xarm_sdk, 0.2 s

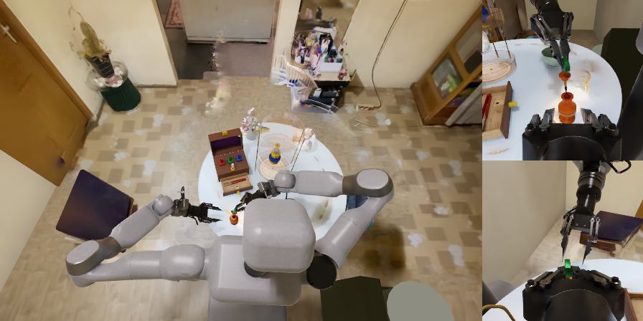R 269 88 159, -30 73 -61, 92 39 1, 9. L 261 156 106, 5 -84 -54, -100 -6 0, 47. Camera -93 43 1331, 48 2 -88, 5 -100 0
right.set_servo_cartesian([269.4, 87.6, 159.3, 178.7, -52.5, 114.0])
right.set_gripper_position(87)
left.set_servo_cartesian([260.9, 155.6, 105.6, -179.8, -57.1, -86.5])
left.set_gripper_position(456)

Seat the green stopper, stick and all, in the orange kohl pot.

right.set_servo_cartesian([267.2, 91.9, 147.9, 179.0, -52.6, 113.9])
right.set_gripper_position(0)
left.set_servo_cartesian([261.2, 155.8, 105.3, -179.7, -57.1, -86.7])
left.set_gripper_position(464)
